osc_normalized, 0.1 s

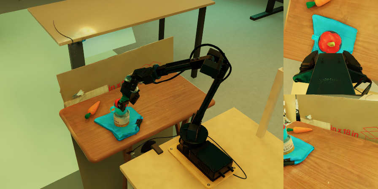R 224 133 121, 31 9 -95, 24 -97 -1, 55. Camera -501 563 818, 65 -45 -61, -56 -83 0

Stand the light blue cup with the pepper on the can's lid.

[-0.032, -0.036, 0.082, -0.019, 0.072, -0.013, -1.00]
